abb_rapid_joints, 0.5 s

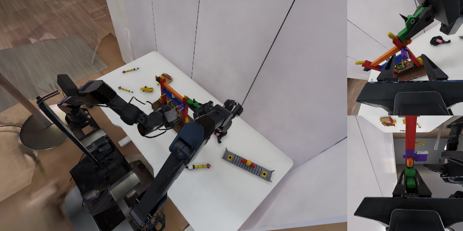R joints 5 135 -110 45 76 110, 429 -131 240, -1 97 -25, -100 -1 -1, 22. L joints -66 138 -100 -11 62 9, 363 -107 219, 97 0 -24, -13 -82 -55, 69. Camera 30 -471 900, 37 43 -82, 76 -65 0
T_ROB_R: MoveAbsJ [4.9,135.1,-109.9,45.1,75.7,110.0], vmax, fine, tool0;
T_ROB_R: g_MoveTo 21.9;
T_ROB_L: MoveAbsJ [-65.8,138.1,-100.5,-10.7,62.4,9.3], vmax, fine, tool0;
T_ROB_L: g_MoveTo 69.0;

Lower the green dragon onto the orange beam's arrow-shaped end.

T_ROB_R: MoveAbsJ [4.9,135.9,-109.1,44.7,75.6,108.8], vmax, fine, tool0;
T_ROB_R: g_MoveTo 0.0;
T_ROB_L: g_MoveTo 69.9;
